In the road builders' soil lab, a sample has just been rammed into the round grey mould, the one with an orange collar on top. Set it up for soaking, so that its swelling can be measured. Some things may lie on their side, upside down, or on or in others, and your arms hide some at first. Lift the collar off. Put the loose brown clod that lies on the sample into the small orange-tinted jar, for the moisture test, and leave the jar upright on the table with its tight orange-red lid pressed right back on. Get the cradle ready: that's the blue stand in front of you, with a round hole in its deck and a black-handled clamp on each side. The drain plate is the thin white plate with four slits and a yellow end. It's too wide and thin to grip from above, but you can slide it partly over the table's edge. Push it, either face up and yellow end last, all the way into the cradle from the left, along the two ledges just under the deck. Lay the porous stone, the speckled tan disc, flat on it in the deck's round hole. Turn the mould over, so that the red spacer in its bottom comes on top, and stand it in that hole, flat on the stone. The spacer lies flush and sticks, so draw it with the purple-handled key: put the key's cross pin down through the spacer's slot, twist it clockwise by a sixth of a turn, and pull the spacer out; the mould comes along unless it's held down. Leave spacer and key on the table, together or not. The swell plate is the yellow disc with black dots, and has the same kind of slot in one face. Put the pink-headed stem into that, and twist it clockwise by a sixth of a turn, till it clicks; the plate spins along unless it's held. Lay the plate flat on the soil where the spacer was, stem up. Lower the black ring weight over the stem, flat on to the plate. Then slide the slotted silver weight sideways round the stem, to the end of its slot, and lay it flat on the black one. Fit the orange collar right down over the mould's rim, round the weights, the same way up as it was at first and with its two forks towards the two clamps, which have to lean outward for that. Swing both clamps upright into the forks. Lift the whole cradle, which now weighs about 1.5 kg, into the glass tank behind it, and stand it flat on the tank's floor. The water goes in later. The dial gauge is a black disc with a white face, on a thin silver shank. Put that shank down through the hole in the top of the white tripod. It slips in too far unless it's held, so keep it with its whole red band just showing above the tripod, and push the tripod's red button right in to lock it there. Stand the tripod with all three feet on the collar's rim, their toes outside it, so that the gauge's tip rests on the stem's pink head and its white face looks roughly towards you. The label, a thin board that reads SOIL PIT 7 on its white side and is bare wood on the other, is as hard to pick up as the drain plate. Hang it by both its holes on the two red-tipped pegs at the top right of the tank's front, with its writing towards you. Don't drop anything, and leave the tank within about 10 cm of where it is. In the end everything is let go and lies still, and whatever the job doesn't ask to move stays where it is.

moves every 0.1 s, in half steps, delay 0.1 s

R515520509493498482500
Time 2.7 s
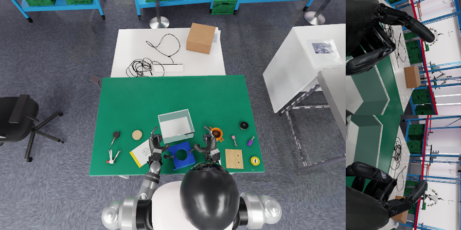C565 R538738327415467542550477583102e583765235 L485741328580464548554509416101e457767235

R529542518488494465500
R550560527483492449500
R556568530480492441500
R560570532480492439500
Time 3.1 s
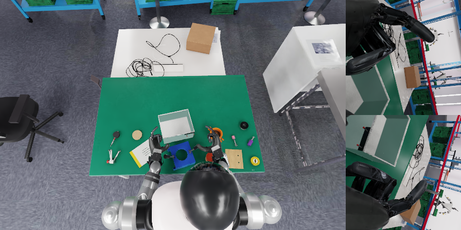C565 R544748331408496539539474588102e594766237 L485741328580464548554509416101e457767235

R558570534480490439500
R560568534480490437500
R560568534478492437500
R558568536478492437500
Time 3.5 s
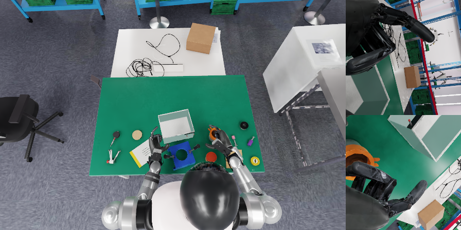C565 R556764337414542530521476595102e612762244 L485741328580464548554509416101e457767235

R556568536480490437500
R558568536480490439500
R558568536478490439500
R554564537480492441500
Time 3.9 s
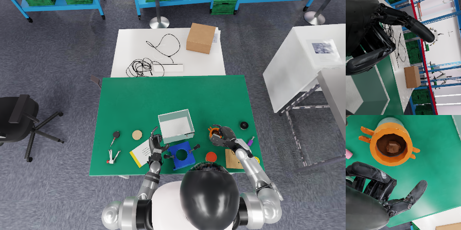C565 R567779344441579513505487599102e622757255 L485741328580464548554509416101e457767235

R550558535482492445500
R536542526485494461500
R525526520490496475500
R513514511497498486500
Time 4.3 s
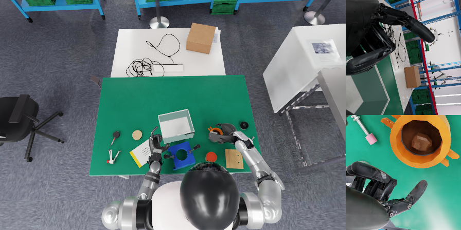C565 R576791349470596500497499600102e624752266 L485741328580464548554509416101e457767235

R502504506
hold
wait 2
R496518500
R492536501500502500500
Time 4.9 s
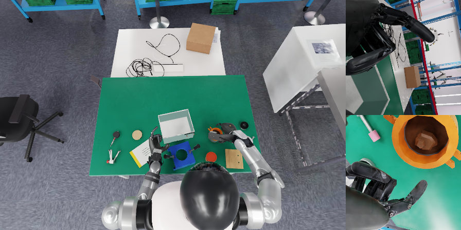C565 R577792350474597500497499600102e624752268 L485741328580464548554509416101e457767235

R488544499
R488542497498502500500
R494526496498502500460
R496510496498502500460
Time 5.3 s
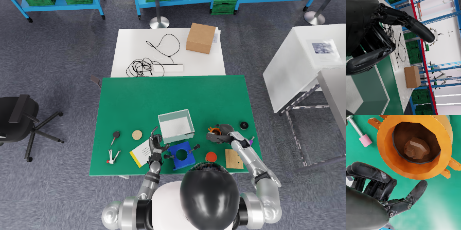C565 R575799351475597500498499600092e621753268 L485741328580464548554509416101e457767235

R500502496500500500460
R500502496500500502460
R500502498500500500460
hold
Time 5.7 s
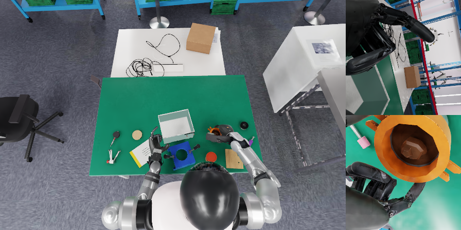C565 R575800350474597500499499600082e620753268 L485741328580464548554509416101e457767235

hold
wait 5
R500478498
R500456498
R515432515502508502490
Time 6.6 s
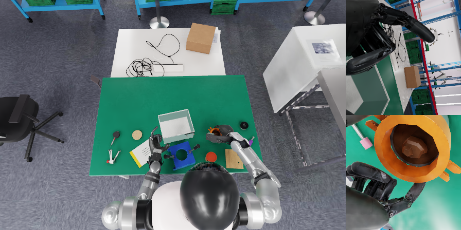C565 R575798350475597499499501600082e621753268 L485741328580464548554509416101e457767235

R530424528500514502490
R560446556502530502490
R583472577504544502490
R583526573500544502490
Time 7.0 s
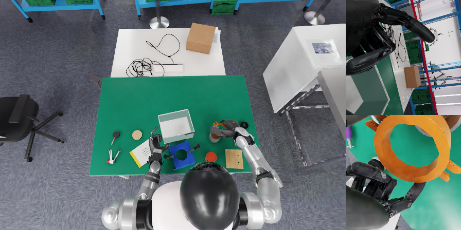C565 R584788357476597503515501599082e622751270 L485741328580464548554509416101e457767235

R570562568500538502490e456504533
R555588553500530502490e448504535
R541590545500526504490
R524574529500516502490
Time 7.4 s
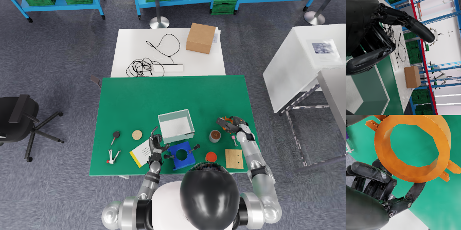C565 R599802369477597509540501592082e615751276 L485741328580464548554509416101e457767235

R507552518500506502490
R499536510
R497526508
R497510510502500500523
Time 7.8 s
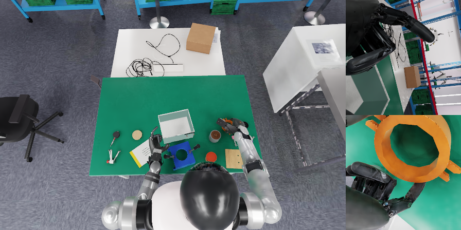C565 R602814371477597509544502590082e608749283 L485741328580464548554509416101e457767235

R499498512502500500523
R501498508502500502519
R499494508502500502505
R497494508
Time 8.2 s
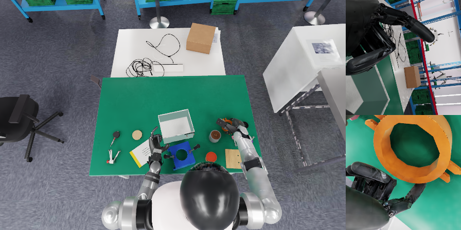C565 R602815372477597509544502590096e606747286 L485741328580464548554509416101e457767235

R496494506
R496492506
R498494506
hold
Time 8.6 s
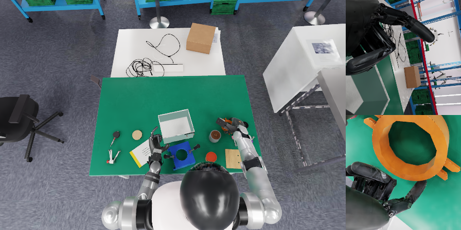C565 R601815372477597509544502590096e606747286 L485741328580464548554509416101e457767235

hold
R498496502
R498496502
hold
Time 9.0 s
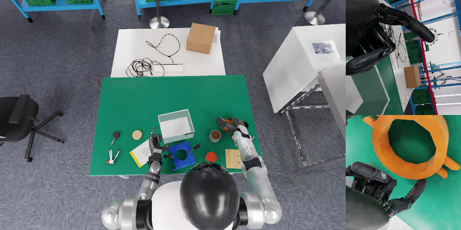C565 R601814373477597510544501590096e606747286 L485741328580464548554509416101e457767235

R502504498
hold
hold
R498496502
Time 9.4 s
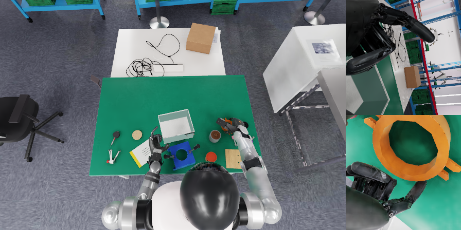C565 R602815372477597509544502590096e606747286 L485741328580464548554509416101e457767235

R498496502
hold
R502504498
R502504498
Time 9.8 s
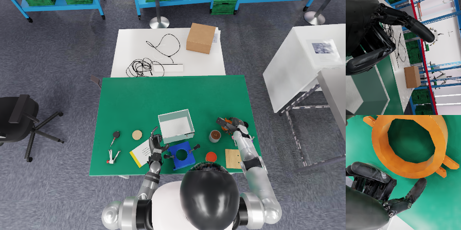C565 R601814373477597510544502590096e606747286 L485741328580464548554509416101e457767235

hold
R498496502
hold
hold
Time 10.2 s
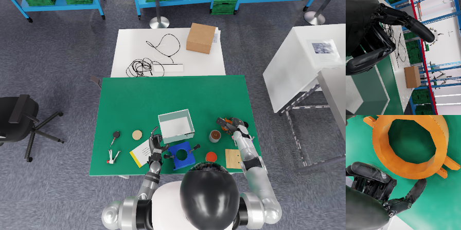C565 R601814373477597510544501590096e606747286 L485741328580464548554509416101e457767235

R502504498
R502504498
hold
hold
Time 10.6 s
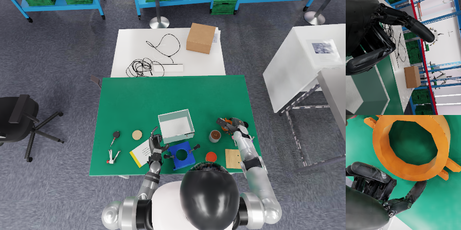C565 R602815372477597509544502590096e607747286 L485741328580464548554509416101e457767235

hold
R504472498
R510450495
R502436466504482496500
R482430441503464492500
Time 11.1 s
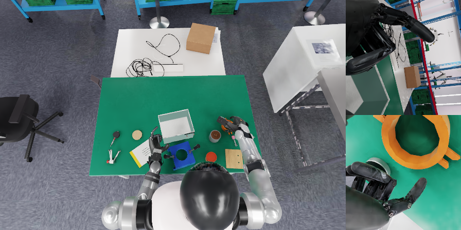C565 R601807372477597510542501591096e612749281 L485741328580464548554509416101e457767235

R467438420503450486500
R458444412505442484500
R452454409505438484500
R454462411503440484500
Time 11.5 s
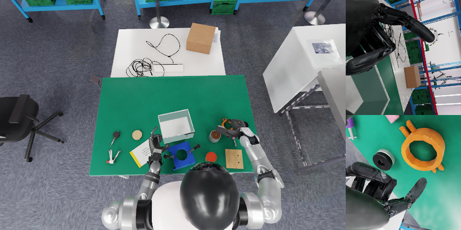C565 R593793357482598506506495600096e625750269 L485741328580464548554509416101e457767235

R452474409503440484500
R452482411505440486500
R452494409503438486500
R454500411503438484500
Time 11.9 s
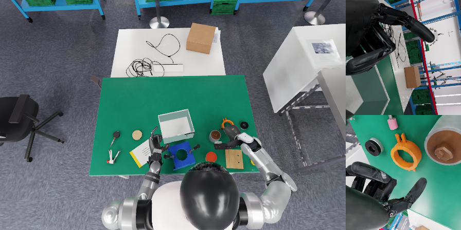C565 R582787339490599504461492592096e635745264 L485741328580464548554509416101e457767235

R452510415505440484496
R451516417505440484500
R453526419503442486500
R455530427503446488500
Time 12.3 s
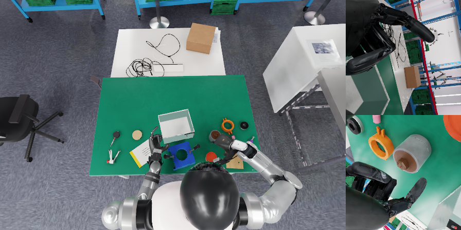C565 R572789323499600505428496570096e639742264 L485741328580464548554509416101e457767235

R468526446503462492500
R476518463502474496500
R489510483500488498500
R496504494
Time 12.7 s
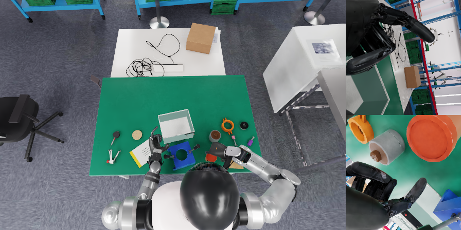C565 R565794311504600508411500545096e638741266 L485741328580464548554509416101e457767235

hold
hold
R502520502
R502538504
R502546500
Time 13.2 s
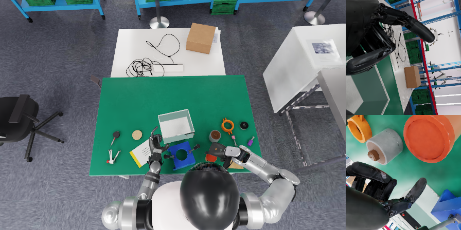C565 R565797312503600508410499544096e637742266 L485741328580464548554509416101e457767235

R500544498
R500526496498500498460
R500510496498500498460
R502502498500500500460
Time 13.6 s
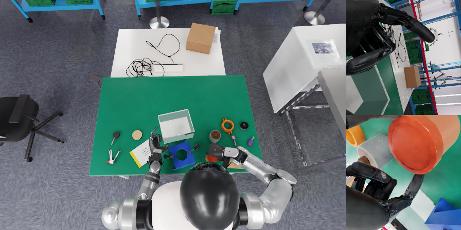C565 R565803312504600508410500544067e635744266 L485741328580464548554509416101e457767235

R502502498500500500460
R502502498500500500460
R502502498500500500460
hold
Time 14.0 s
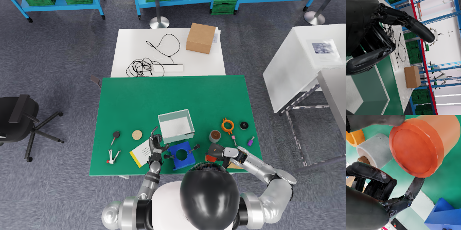C565 R565803312504600508410500544064e636744266 L485741328580464548554509416101e456767235

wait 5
R500476500 L502464498503504510500
R500450500 L506428496503508522500
R490416505504498502490 L505394490508512536500
R480394507508498501490 L507376488513516545500e407502544
R472380508510496503490 L503386486518518555500e388492567
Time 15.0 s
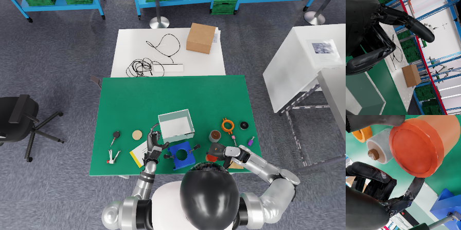C565 R564792311504600508410500544064e638741267 L486725328589480541545520413101e447767238

R468374506512496505490 L503406486518520561500
R462372508514496507490 L497444488518520563500
R456374507514494507490 L495468488520520561500
R444378508519492509490 L495502492516518563500
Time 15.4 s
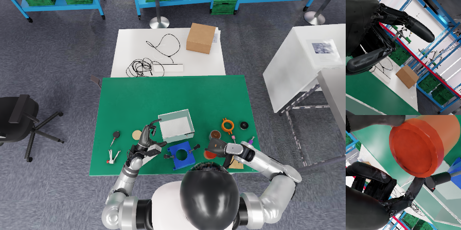C565 R558767311500599515409494542064e637738273 L488711325595516526517544412101e425763251

R436382508523492511490 L495520490516518563500
R412408508527490512490 L499544490516518563500
R392432507533486516490 L503558490516518563500
R380484502535484516490e435506542 L509570491512518561500
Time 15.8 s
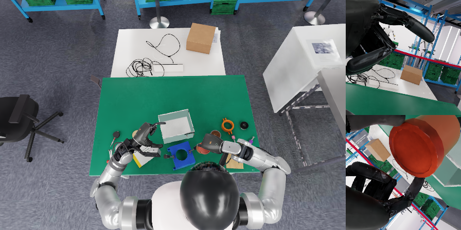C565 R546748313494596529408483537064e628738283 L487715323584551519486553417101e410753260

R376520502535484518490e442512526 L513576491512518561500
R386530499531484514490 L523578488510520563500
R392516499531484512490 L531574488510520563500
R418496499523488509490 L543558489508520558500
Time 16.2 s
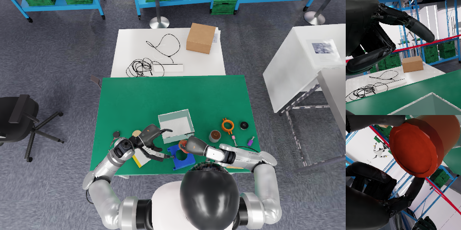C565 R519749315478582553409463518064e614741289 L491734320551585514448543426101e405743270

R444482498514492507490 L553544489505520554500
R472484502508498505490 L548522491505516540500
R490494499 L540504493502512526500
L520500499501506512500
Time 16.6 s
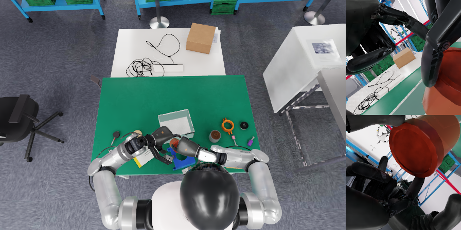C565 R510747315472576559410458511064e607741292 L500742318520597512428523434101e411737283

L508498499
hold
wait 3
L504520502
L508538505498498498500
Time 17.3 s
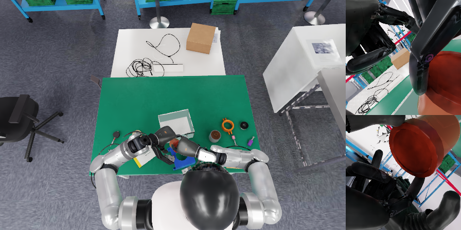C565 R510747315472576559410458511064e607741292 L502743318518598512427521436101e413736286

L508546503
L508542501496500498500
L506524500496502498460
L502510500498500500460
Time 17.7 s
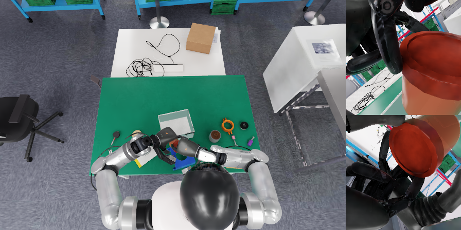C565 R510747315472576559410458511064e607741292 L503750319519598511427521435089e414739284

L502500500500500500460
R502500504 L502500498500500500460
L502500498500500500460
L502500498500500500460
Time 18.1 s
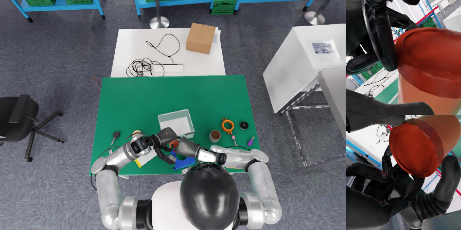C565 R509747315471576559410458511064e607741292 L504751319519598510427521435061e414739283

L502500498500500500460
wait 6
R504494498
R506488494
R507482490
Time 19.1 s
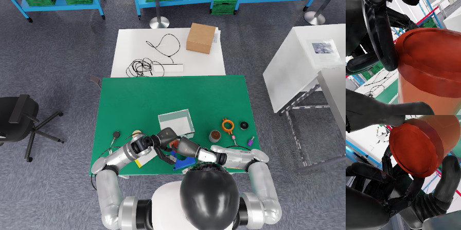C565 R510747314472576559410458511064e607741292 L504751319519598511427521435061e414739283

R507480490 L496504502
R507478490 L492506506
R505476488 L491508509
R503478486 L494506506
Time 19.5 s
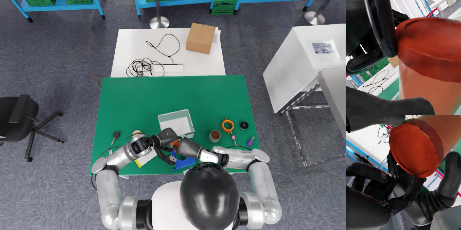C565 R512744313473576559410458512064e608741292 L504751318520598510427521435058e414739284

R503486482 L498500504
R501492486 L498500504
R499498490 L498500504
R497500490
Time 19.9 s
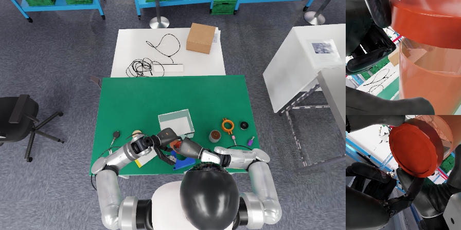C565 R513741312472575560410458512064e608740293 L504751318519598510427521435058e414739283

R497502490
R497500490
R497500490
R497502492
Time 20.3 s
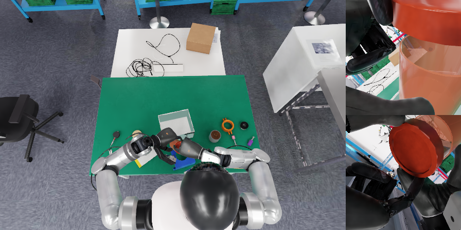C565 R513741312472575560410458512064e608740293 L504751319519598510427521435058e414739283

R498502494
hold
hold
hold
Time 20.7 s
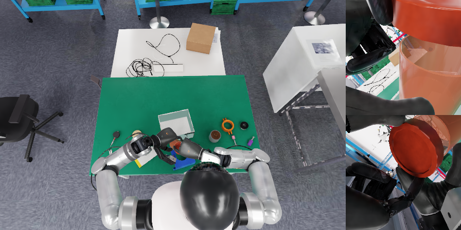C565 R512741311472575559410458511063e608740292 L504751319519598510427521435058e414739283

hold
R530484500490508495490
R560466500479516491490
R591480506471526492490
R611510505463532488490
R606554503465530488490
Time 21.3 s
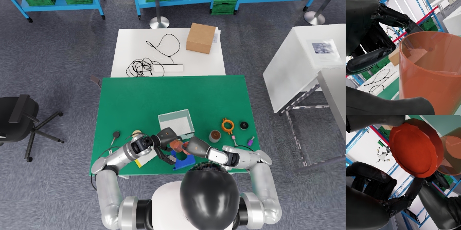C565 R526738310485587547410468529063e611742290 L504751319519598510427521435058e414739283

R592580504471526490490e582512441
R580606501471522490490e590498438
R574612505475522490490
R566622500477518489490
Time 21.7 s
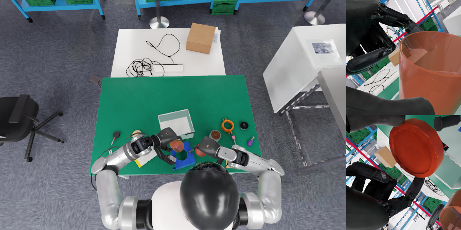C565 R544754311497595530415482550063e625744278 L504751319519598510427521435058e414739283

R560622498479516491490
R556624496481514491490
R554626499483514491490
R550628497484512493490
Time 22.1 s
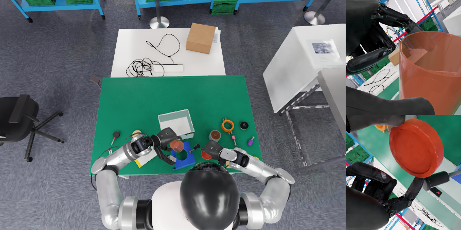C565 R555778311504598517420493560063e633745267 L504751319519598510427521435058e414739283

R548626497484512493490
R544620497486512493490
R536614498488510495490
R522590497492506497490
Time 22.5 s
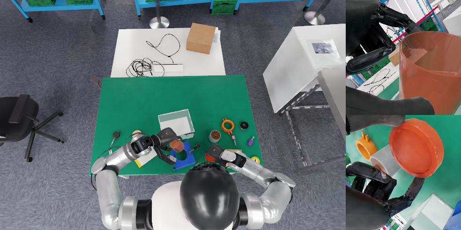C565 R563803311509599506425502566063e634747262 L504751319519598510427521435058e414739283

R512568497496502498490
R502546500
R502536500
R496518504500500498535
